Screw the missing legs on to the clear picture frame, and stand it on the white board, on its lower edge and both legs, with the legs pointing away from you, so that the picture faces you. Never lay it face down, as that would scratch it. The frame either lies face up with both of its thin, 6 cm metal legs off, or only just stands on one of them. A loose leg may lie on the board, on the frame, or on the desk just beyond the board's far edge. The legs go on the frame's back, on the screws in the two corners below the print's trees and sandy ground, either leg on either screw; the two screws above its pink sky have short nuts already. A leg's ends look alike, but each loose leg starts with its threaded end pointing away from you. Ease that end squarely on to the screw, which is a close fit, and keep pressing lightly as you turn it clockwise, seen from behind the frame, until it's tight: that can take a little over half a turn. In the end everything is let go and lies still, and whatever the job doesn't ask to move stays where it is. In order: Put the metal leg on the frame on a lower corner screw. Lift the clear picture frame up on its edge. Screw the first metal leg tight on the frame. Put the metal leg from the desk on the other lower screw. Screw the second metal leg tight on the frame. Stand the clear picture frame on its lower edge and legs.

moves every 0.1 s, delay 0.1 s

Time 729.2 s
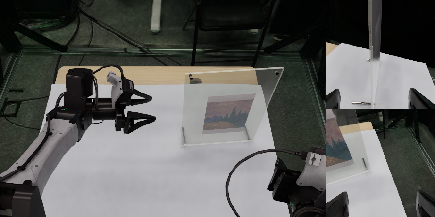C559 R574648304520555581597501475069 L492653342597521515518484403069

hold
hold
hold
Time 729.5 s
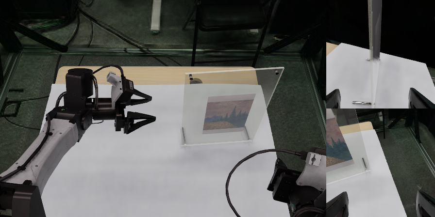C559 R574648304520555581597501475069 L492653342597521515518484403069

done
